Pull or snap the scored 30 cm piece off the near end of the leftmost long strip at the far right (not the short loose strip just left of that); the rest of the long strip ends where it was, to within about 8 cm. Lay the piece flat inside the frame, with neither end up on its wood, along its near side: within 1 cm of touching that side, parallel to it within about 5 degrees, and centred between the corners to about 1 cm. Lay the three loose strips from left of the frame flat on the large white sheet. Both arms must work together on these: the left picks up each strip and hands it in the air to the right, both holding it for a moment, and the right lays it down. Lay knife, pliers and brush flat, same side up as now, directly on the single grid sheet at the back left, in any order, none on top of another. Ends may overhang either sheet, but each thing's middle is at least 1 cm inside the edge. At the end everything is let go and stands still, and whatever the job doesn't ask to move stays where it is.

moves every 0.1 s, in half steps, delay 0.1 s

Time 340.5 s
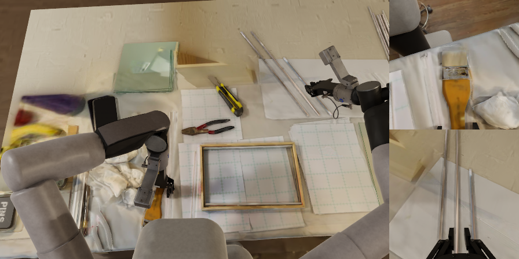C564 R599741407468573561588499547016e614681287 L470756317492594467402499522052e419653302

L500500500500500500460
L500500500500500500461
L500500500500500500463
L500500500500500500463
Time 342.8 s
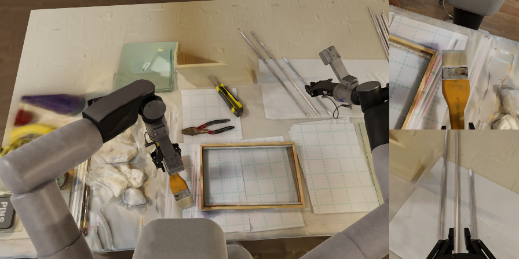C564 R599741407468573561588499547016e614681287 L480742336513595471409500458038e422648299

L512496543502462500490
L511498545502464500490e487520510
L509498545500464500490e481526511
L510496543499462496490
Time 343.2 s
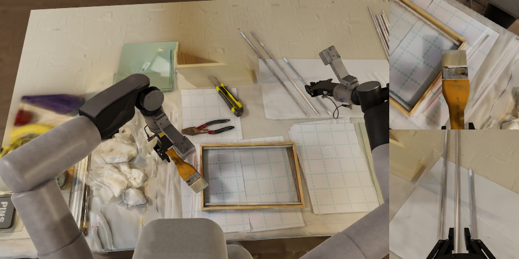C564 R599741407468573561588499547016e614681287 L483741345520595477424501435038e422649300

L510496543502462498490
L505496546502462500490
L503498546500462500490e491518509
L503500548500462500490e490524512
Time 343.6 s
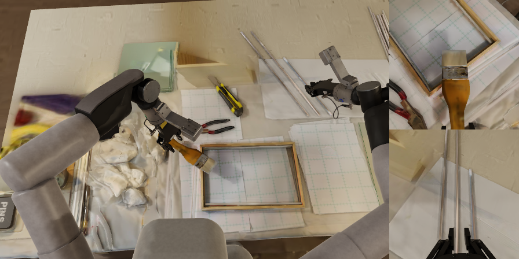C564 R599741407468573561588499547016e614681287 L484740354527595485445502417038e421651301

L507500546499462496490
L507498546500462498490
L501500546500462500490
L503502548500464500490
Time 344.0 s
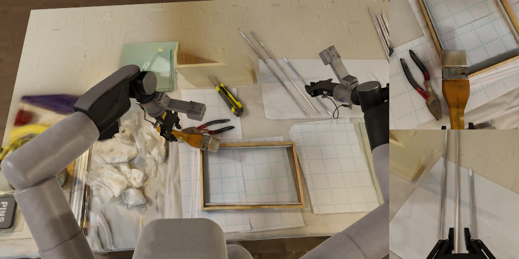C564 R599741407468573561588499547016e614681287 L485740363531595493471502404038e420655303

L503504546500464498490e502522512
L503504546500462498490e500526514
L505504546498462498490
L505504546497462496490
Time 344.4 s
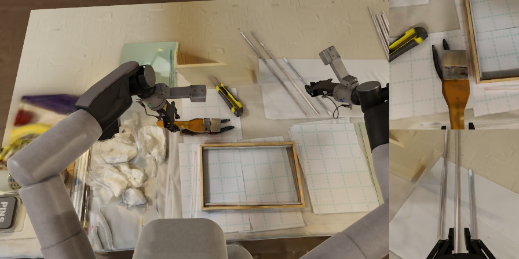C564 R599741407468573561588499547016e614681287 L486741373532595501498502400038e421658305

L506506544499464496490
L504508542499464496490
L508508541497462496490
L510508543498462498490
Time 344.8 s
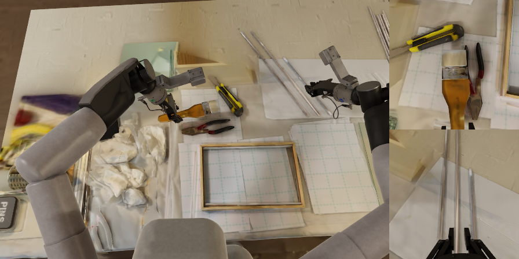C564 R599741407468573561588499547016e614681287 L486742382533594509526500403038e423662308

L512510543500464500490
L510524527500478500490e508534515
L505536509500492498490e498534512
L504536501
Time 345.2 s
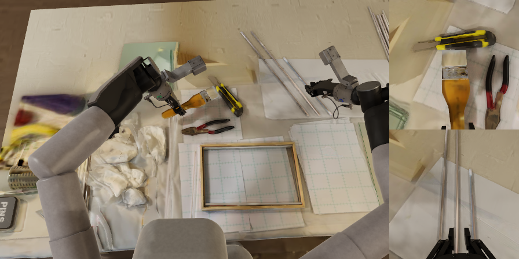C564 R599741407468573561588499547016e614681287 L488745389530594516545501411038e426666310

L500528502
L502522502500498500490
L503518504
L504516499
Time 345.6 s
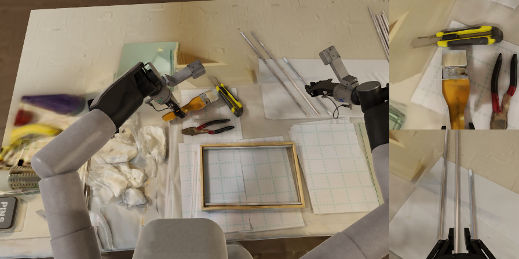C564 R599741407468573561588499547016e614681287 L488751389530594516547500411038e426670311

L504514501498498498490
L502514502
L502514502
L502510502
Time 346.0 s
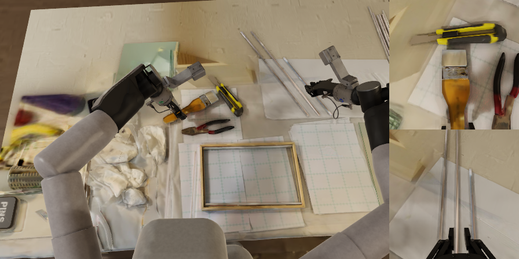C564 R599741407468573561588499547016e614681287 L488754389530594515547499412038e426672312

L502504502
hold
hold
hold
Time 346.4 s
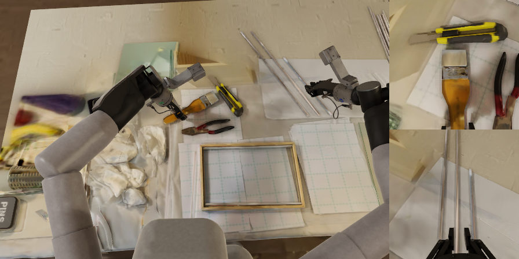C564 R599741407468573561588499547016e614681287 L488755389530594515547499412038e426672312

hold
hold
hold
hold
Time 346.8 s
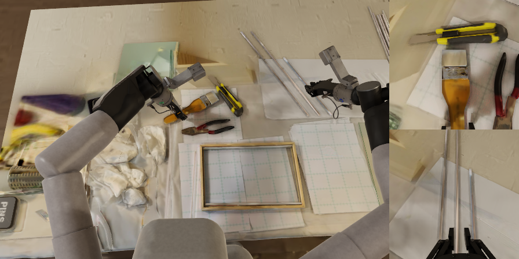C564 R599741407468573561588499547016e614681287 L488755390530594515547499412038e426672312

hold
hold
L500500500500498500516
L500500500500498500516
L500500498500500500514
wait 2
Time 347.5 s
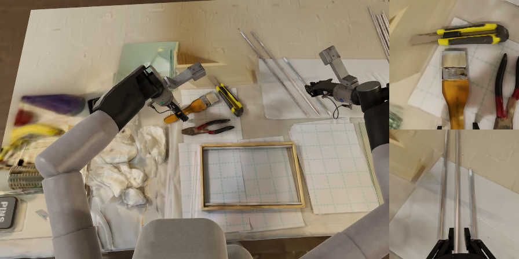C564 R599741407468573561588499547016e614681287 L488755390530594516548499412053e426672312

hold
hold
L493470495
L487440492
L483420496
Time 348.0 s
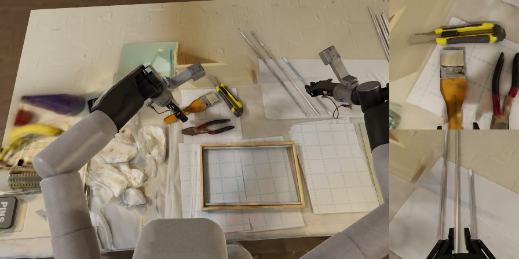C564 R599741407468573561588499547016e614681287 L488752389531594515548499412053e425671311

L483420496
L488452498
L494482501
hold
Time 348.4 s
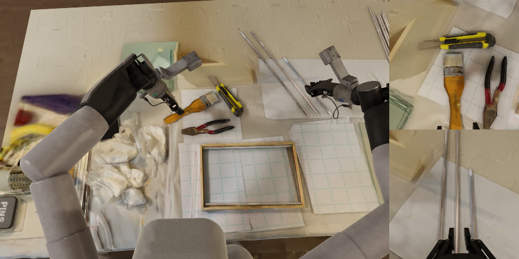C564 R599741407468573561588499547016e614681287 L485740388531594516548499412053e423664309

hold
hold
hold
hold
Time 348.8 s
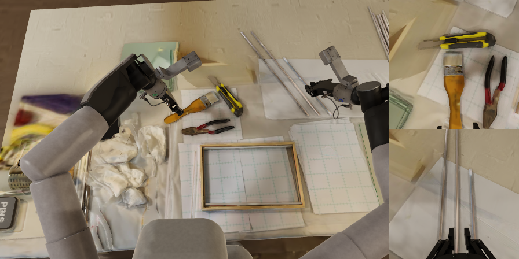C564 R599741407468573561588499547016e614681287 L485740388531594516548499412053e423664309

hold
hold
hold
hold
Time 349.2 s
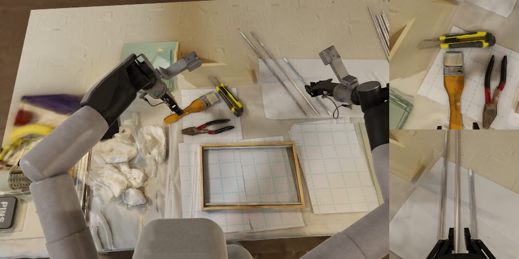C564 R599741407468573561588499547016e614681287 L485740388531594516548499412053e423664309

hold
hold
hold
hold
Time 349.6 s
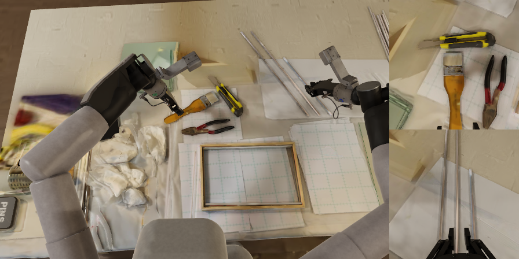C564 R599741407468573561588499547016e614681287 L485740388531594516548499412053e423664309

done
